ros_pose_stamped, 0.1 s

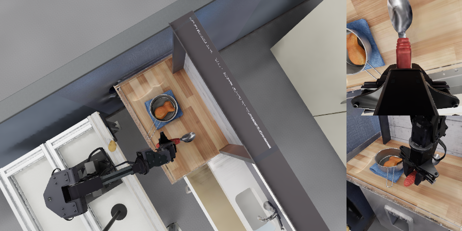R 242 10 66, 2 15 -99, -20 -97 -16, 23. Camera 278 20 956, 3 8 -100, 92 -39 0
pose: {position: {x: 0.2415, y: 0.0103, z: 0.0661}, orientation: {x: -0.992, y: 0.100, z: -0.003, w: 0.078}}
gripper: {position: 0.0233}

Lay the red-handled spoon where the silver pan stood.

pose: {position: {x: 0.2462, y: -0.0271, z: 0.0588}, orientation: {x: -0.986, y: 0.142, z: -0.010, w: 0.081}}
gripper: {position: 0.0088}
